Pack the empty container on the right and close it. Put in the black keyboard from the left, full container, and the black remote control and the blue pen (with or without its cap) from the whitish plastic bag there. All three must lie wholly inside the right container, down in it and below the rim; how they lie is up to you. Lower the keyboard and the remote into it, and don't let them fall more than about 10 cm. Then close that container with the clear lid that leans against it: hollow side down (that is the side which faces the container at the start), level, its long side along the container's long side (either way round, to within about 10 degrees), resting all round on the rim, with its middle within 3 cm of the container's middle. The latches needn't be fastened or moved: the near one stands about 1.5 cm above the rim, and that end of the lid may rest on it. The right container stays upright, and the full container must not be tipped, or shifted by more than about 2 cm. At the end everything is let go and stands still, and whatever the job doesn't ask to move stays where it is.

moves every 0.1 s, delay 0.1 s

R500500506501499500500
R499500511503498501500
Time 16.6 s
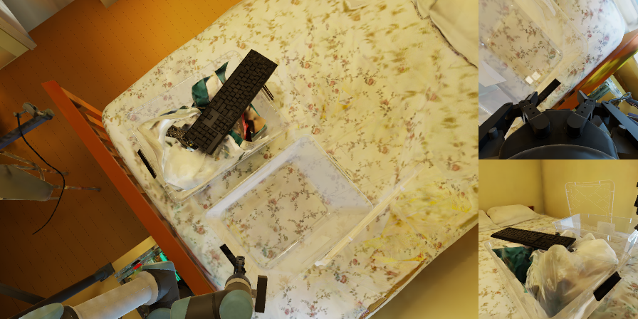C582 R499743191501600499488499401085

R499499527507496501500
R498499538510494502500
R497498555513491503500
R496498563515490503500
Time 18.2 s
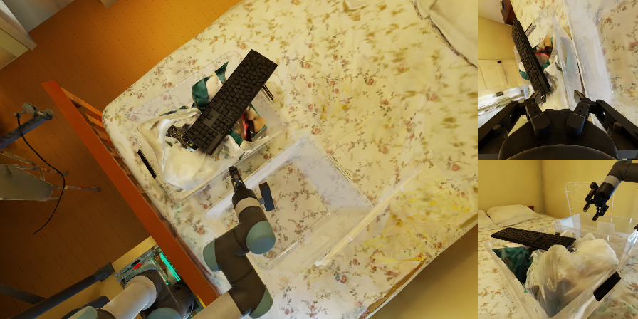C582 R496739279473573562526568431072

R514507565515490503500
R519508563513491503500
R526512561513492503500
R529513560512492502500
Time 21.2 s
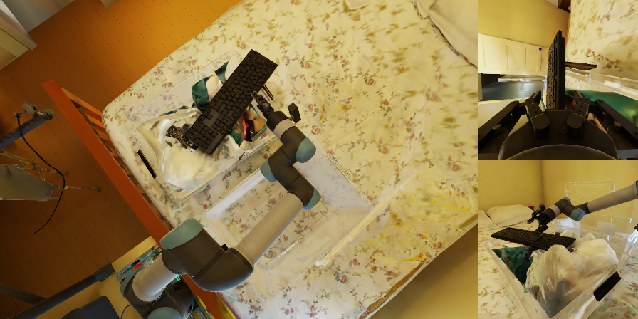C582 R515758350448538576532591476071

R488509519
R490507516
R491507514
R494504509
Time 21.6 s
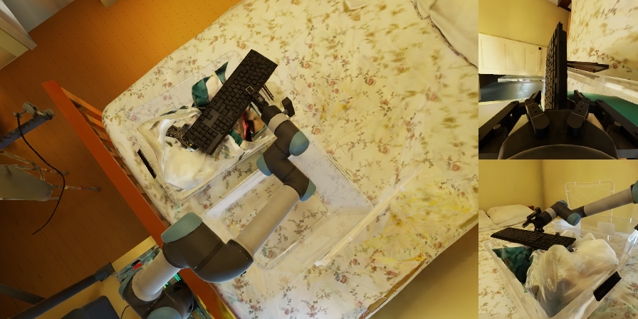C582 R511761356448539576532591476071

R496503507
R499500503500499500460
R500500502500499500460
R501499501500500500460
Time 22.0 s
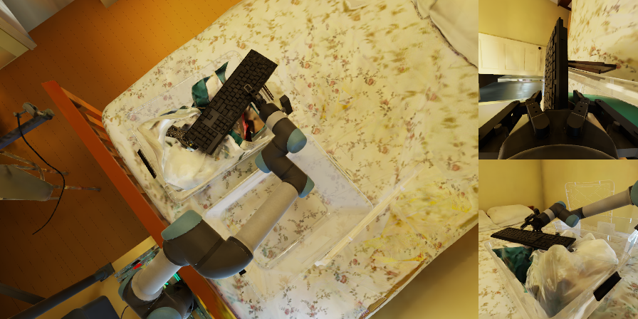C582 R510762357447539575533592476053

R501500501500501500460
R501500500500500500461
R501502500499500499464
R501502499499500499465
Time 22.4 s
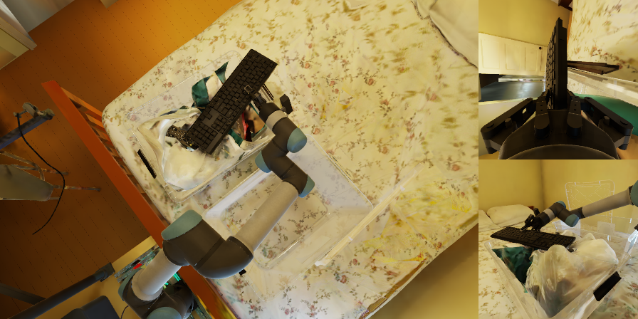C582 R510761358447538576532592477035

R502503500499501499465
R501503499
R501503499
R502504499
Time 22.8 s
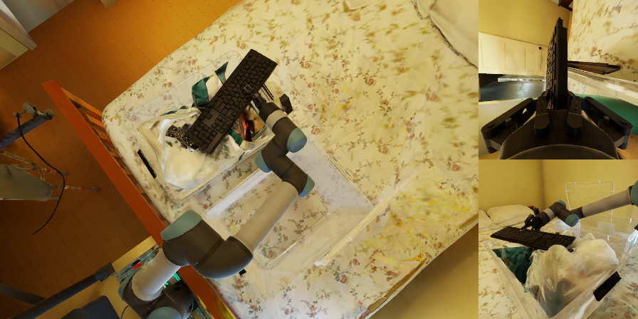C582 R510761358447538576533592477034

R502504499
R502501499
R502499499
R502490499
R502483499
R504470497499500500469
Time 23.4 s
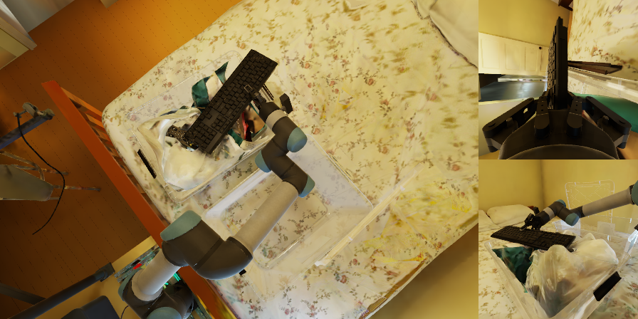C582 R510758358447539576532591476030

R505460496500500500470
R506448493501500499471
R506443492501500499472
R506445492501500499475
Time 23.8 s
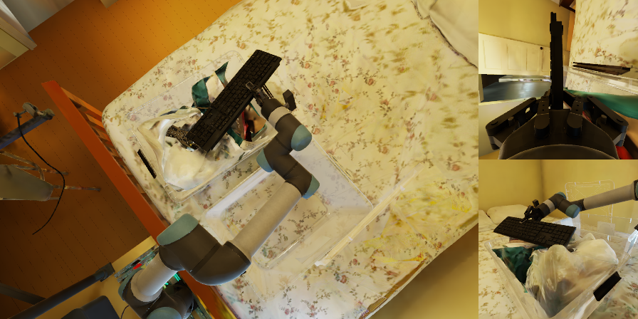C582 R511745356447539575532591475025

R506450493501500499475
R505463494501500499475
R503472495
R502483497
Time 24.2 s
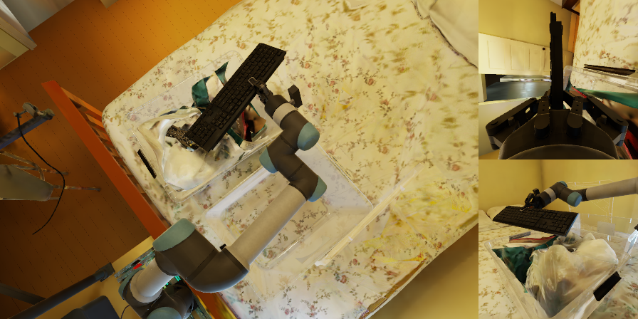C582 R512733354447539575532591475025

R501487498
R501490499
R501491499
R501491499
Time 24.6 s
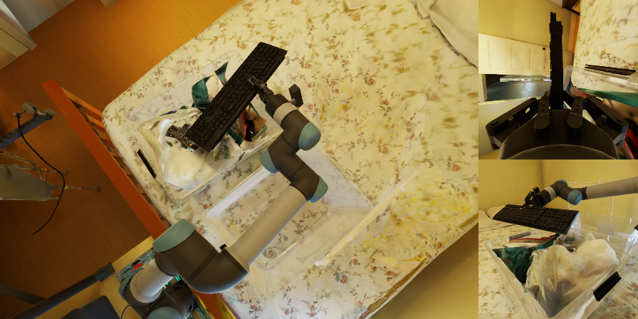C582 R513732354447539575533591475025

R500494499
R500496499
R500498499
hold
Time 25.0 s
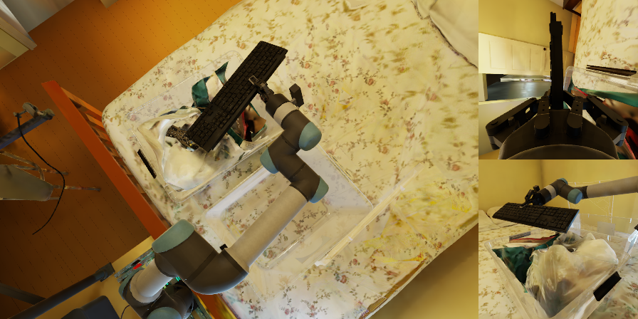C582 R513730354447539575533591476025

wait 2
R499498495499499498490
R498497490497497497490
R495492475493494492490
R493489465490491488490
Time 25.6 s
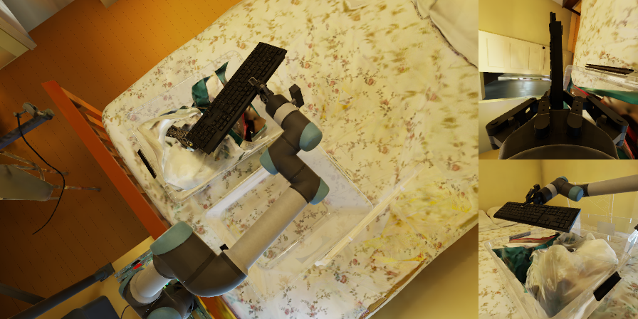C582 R512729350446543572537589474025

R490483449486487482490
R489481442484484480490
R487479436483483479490
R488479437483482479490
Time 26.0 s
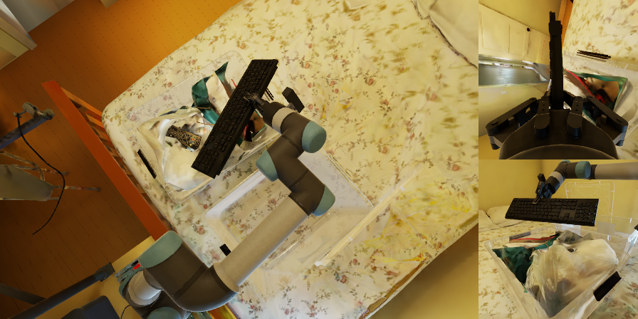C582 R508723331448568552561572467025

R489482442486481479490
R489485447489478479490
R490492457495475481490
R491495464498473482490
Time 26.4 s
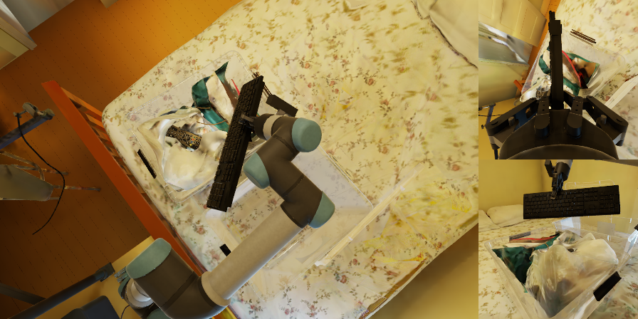C582 R504717311458586528584549477025

R493499471501471484490
R493501473502470485490
R493504475502468486490
R493504475503468486490
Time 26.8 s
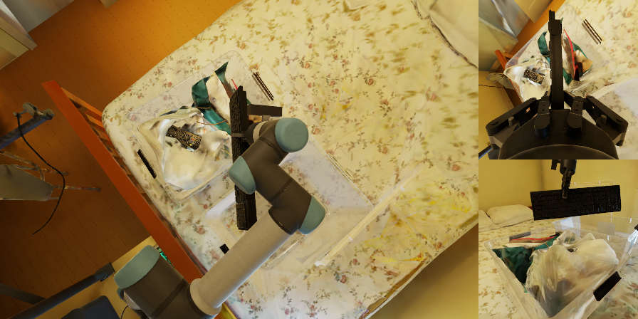C582 R502717301467593516594531512025

R493504475503468485490
R493503475503469485490
R495504474503468486490
R498503473504468487490
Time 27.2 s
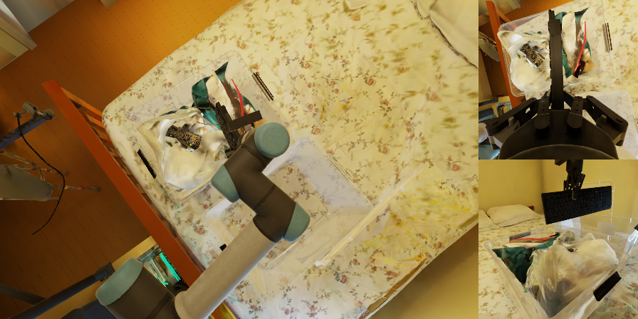C582 R500718292480598509586513549025

R506505468505467490490
R511505464505468492490
R520507458506467495490
R524507455506467496490
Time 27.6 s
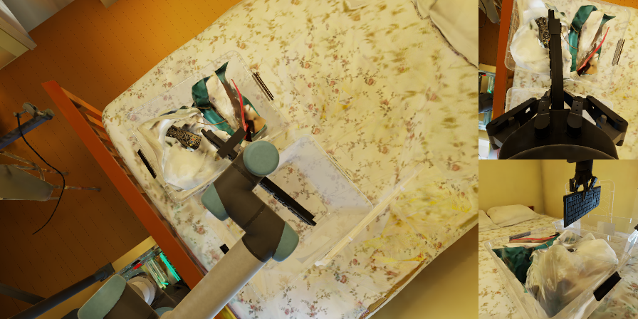C582 R502719279487599509560500580025

R529507453507466498490
R529507453506466498490
R529508453506466499490
R528508453506467498490
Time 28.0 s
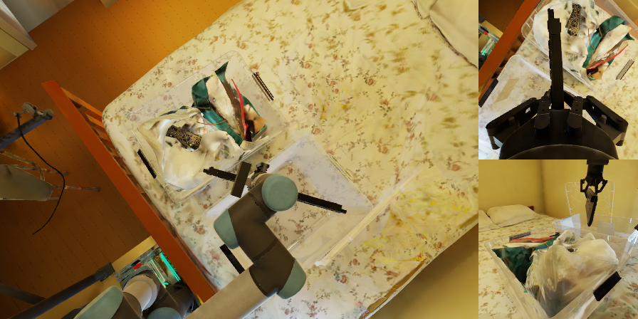C582 R513721262485598512521491597025

R524507458505471499490
R521506464505475499490
R514505476503483500490
R510504483502488500490
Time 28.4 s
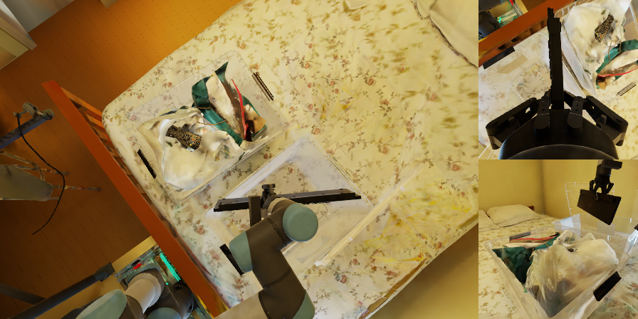C582 R521723249482597513489485598025

R504503493500495500490
R502502496
R500502499
R500502499
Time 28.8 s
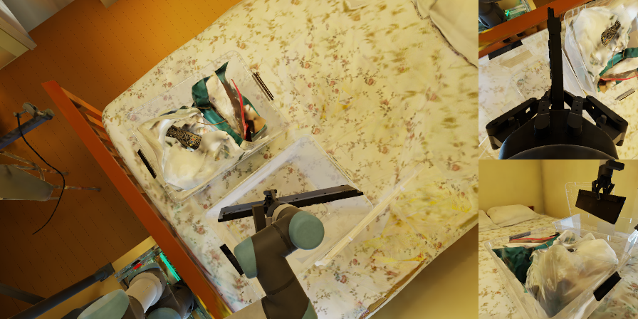C582 R522723247482597513485484598025

R500502499
R500502499
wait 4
R500507499
R501513498500501501490
R503528495500502502490
R505538492500503502490
R507554489500504502490
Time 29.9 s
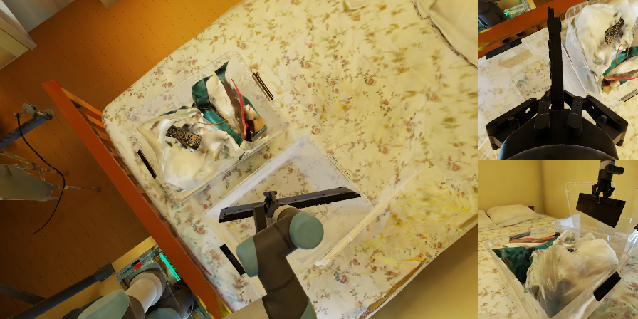C582 R522732245480597513487485598025

R508562487500504503490
R508568486500505503490
R508568486499505503490
R507567488499504503490
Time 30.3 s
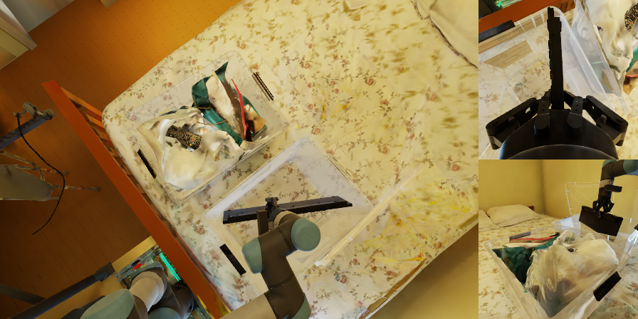C582 R525755240477596513493485599025

R507565489500503503490
R505562491501503502490
R505559492
R503555494
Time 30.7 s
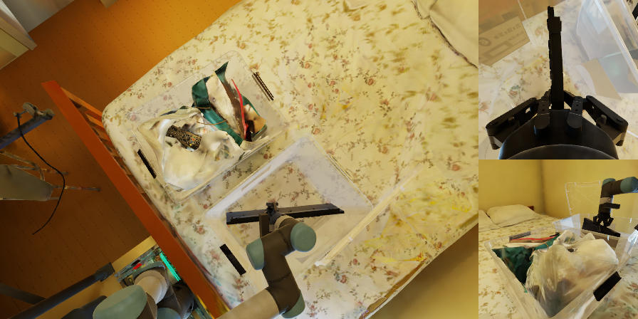C582 R526777237475596514497484599025

R503552495
R502544496
R502538497500501500490
R501527498
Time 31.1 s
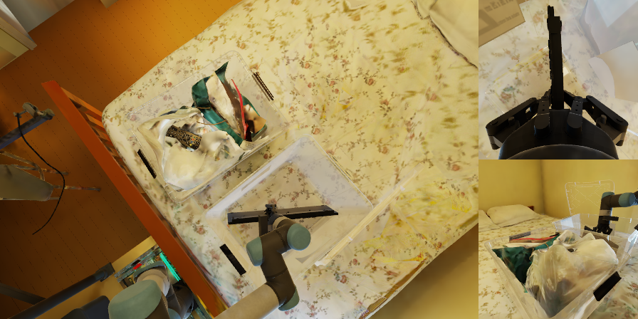C582 R527793235475596515497484599025

R501521498
R501513499
R501509499
R500505500500500500535
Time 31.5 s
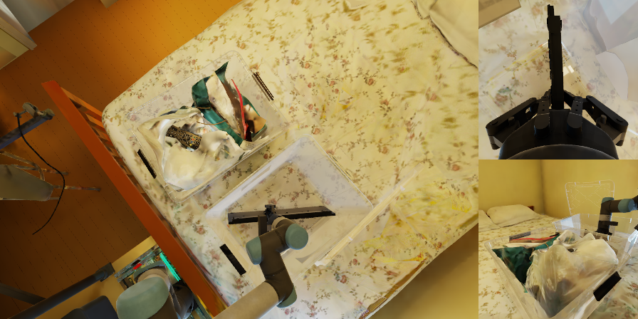C582 R527799235475596515497484599025

R500503500500500500535
R500502500500500500535
R501502500500501501526
R500502500500500501514
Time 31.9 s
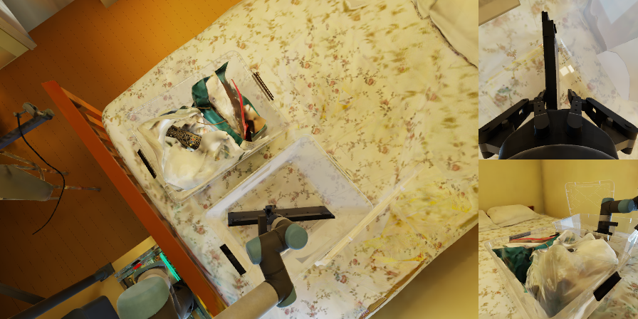C582 R527799235475596515498484599058

hold
hold
hold
hold
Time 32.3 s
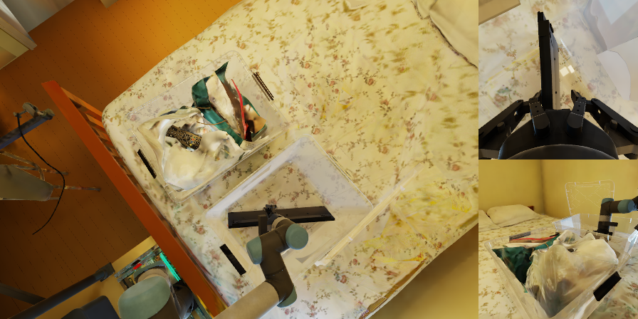C582 R527799235475596515498484599060

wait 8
R501497500
R502494499
R504485498
R506477497
R506463498500501499500
R504455499500502499500
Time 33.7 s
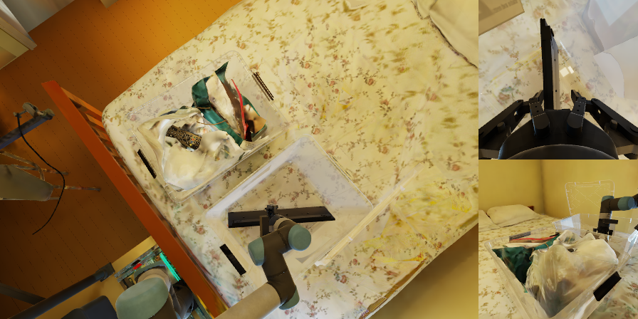C582 R528793234474595515498484599060

R499443503499503499500
R496437506498504499500
R489433512498505499500
R484433516498506498500
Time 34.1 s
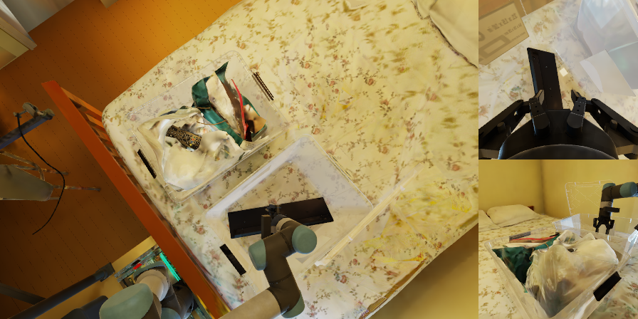C582 R527772236475596514502486599060

R474441524498507498500
R467448530497507499500
R457461538497508499500
R452468543497508499500
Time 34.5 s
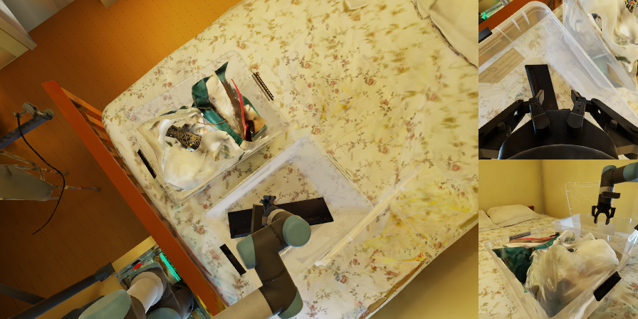C582 R516754246477596513511490599060

R448474546497509499507
R448474547497509499507
R447476547497508499508
R446478547497508499500
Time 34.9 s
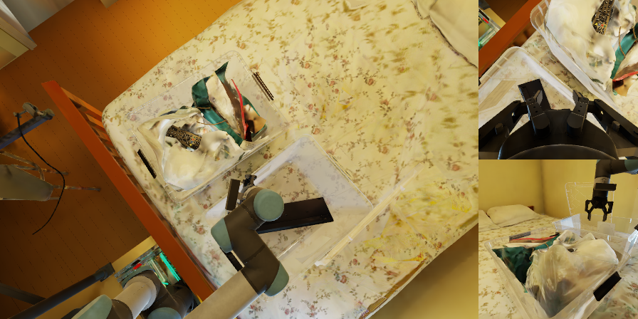C582 R497745264479597511522493597067

R446484548497507499500
R445488548497507499500
R445495549498506499500
R444499550498505499500
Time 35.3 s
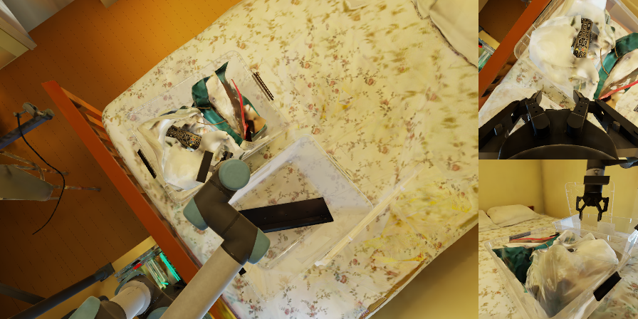C582 R478740281481598509530497595069

R444502550499505499500
R444502551498504500500
R445501550499505500500
R446501551498504500500
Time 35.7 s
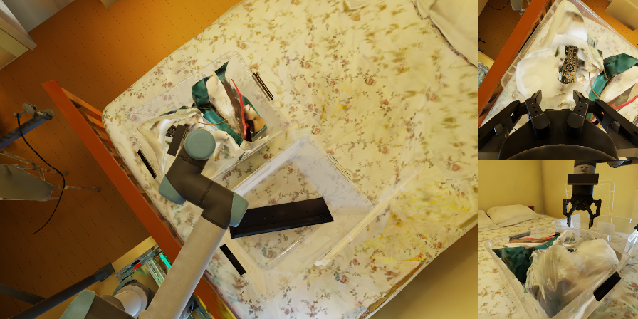C582 R458741299481598508535499594069

R451502543499504499500
R458502538499503499500
R472501525
R481500518499502500500
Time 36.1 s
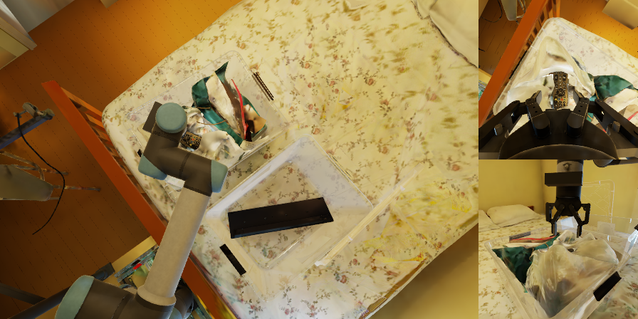C582 R442742314482598508539500592069

R492500507
R496500503
hold
hold
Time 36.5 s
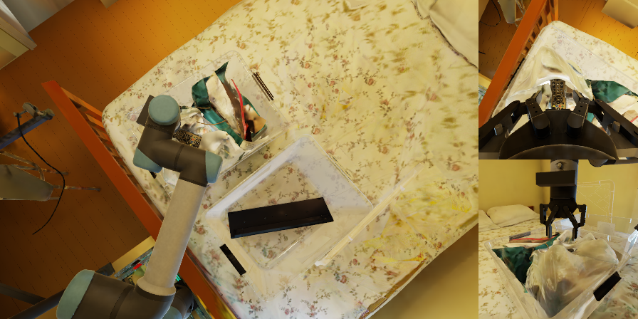C582 R440742315482598507540500591069

R500503501
R500506501
R499515502
R498521502
R497529503
R496532503
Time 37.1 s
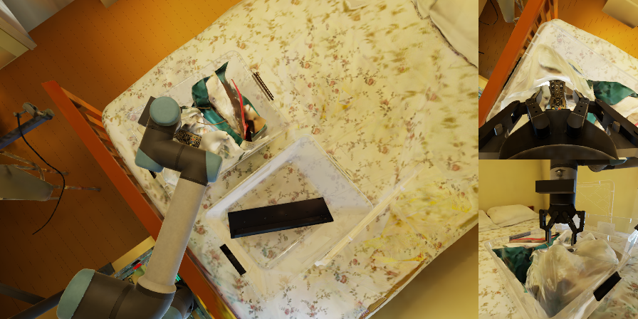C582 R439748316482598508540500592069

R496533503500500499500
R496531502
R496528502
R496526501
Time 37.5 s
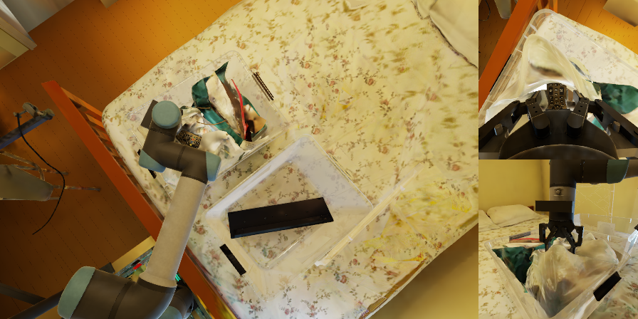C582 R438759317483598508540500592069

R496521501
R497518501
R498513501
R499510500
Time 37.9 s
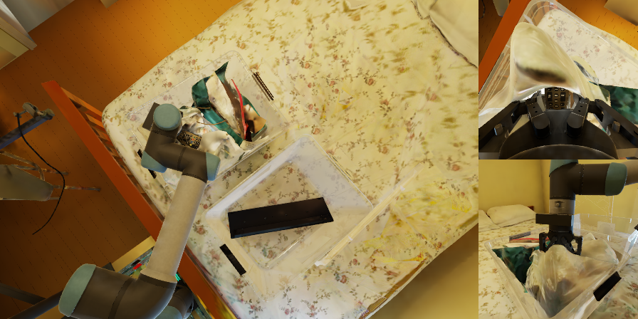C582 R437765318483598508540500592069

R499505500500500500460
R500503500500500500460
R500502500500500500460
R500502499500500500460
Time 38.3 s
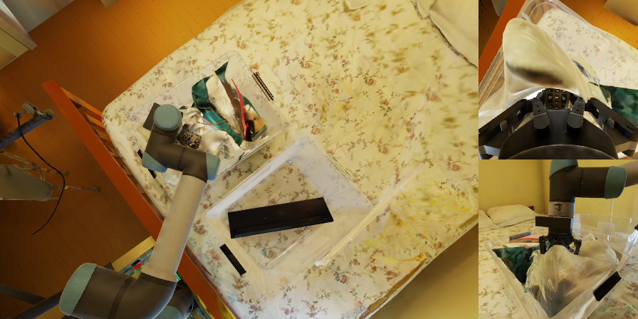C582 R437766318483598508540499591049

R500503499500500500460
R500502498499500500460
R500502498499500500460
R500502498
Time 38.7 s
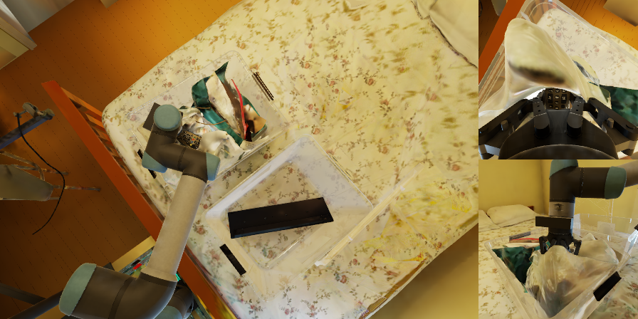C582 R437766318483598508540499591049

R500503499
R500503499
R500503499
R500501499
R500499499
R500493499
R500488499
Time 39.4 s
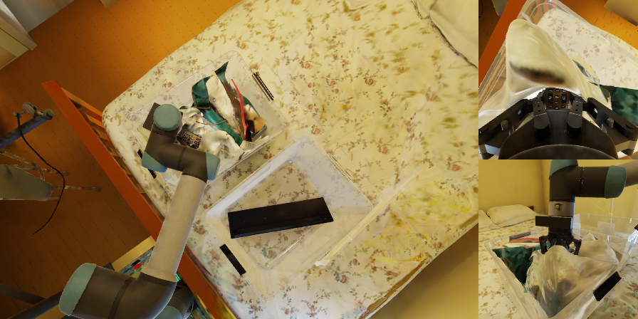C582 R437765318483598508540500591049

R500477499
R500468499
R500458500
R500455500
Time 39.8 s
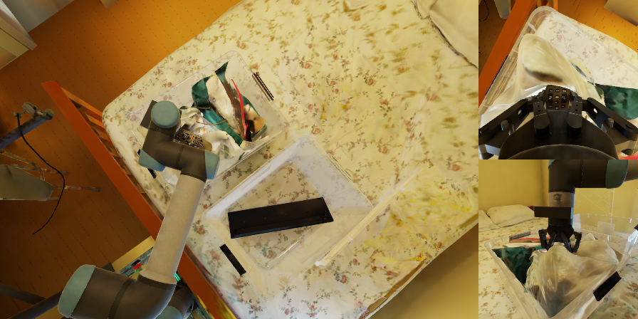C582 R437756318483598507540500591049

R500458500
R500463499
R500473499
R499480499
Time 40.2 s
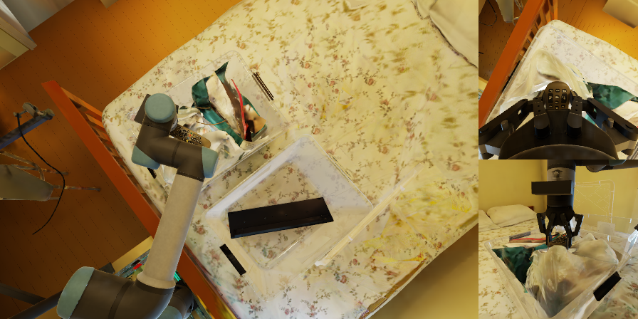C582 R437744318483598507540500591049

R500489500
R500492500
R500495499
R500496499
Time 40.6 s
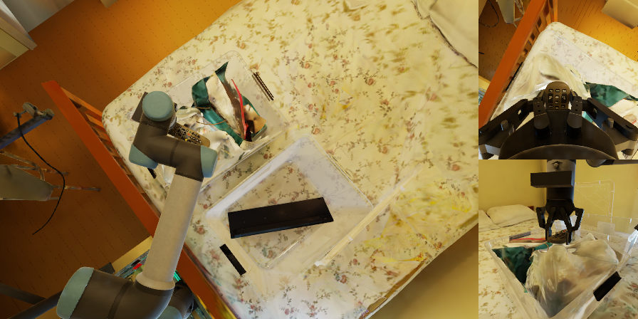C582 R437742318483598507540500591049

R500496499
R500497500
hold
hold
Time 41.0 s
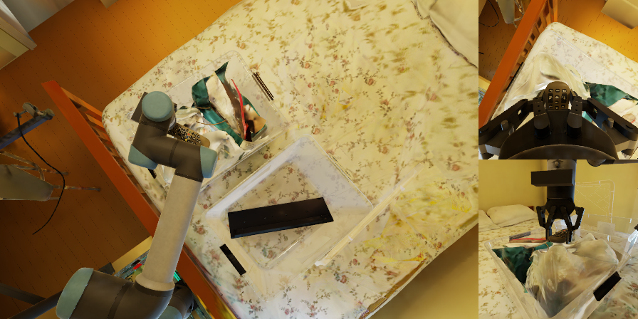C582 R436741318483598508540500591049

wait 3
R505500497500499500490
R511500493500498500490
R525500485500494499490
R535500478499491498490
R550501469499488497490
